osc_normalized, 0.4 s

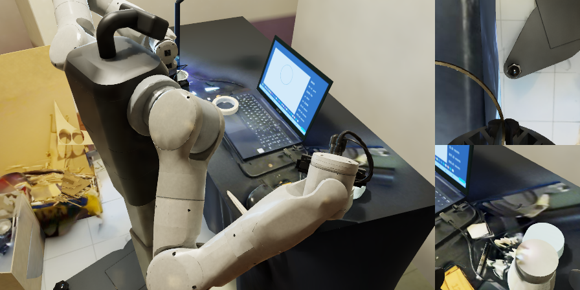R 251 -410 253, 76 29 -59, 37 -93 2, 82. L 295 243 76, 0 0 -100, -92 39 0, 2. Camera -342 -614 853, 53 51 -68, 69 -72 0

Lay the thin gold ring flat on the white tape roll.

[0.000, 0.000, 0.000, 0.000, 0.000, 0.000, -1.00, 0.494, -0.058, 0.017, 0.094, -0.004, 0.031, 1.00]
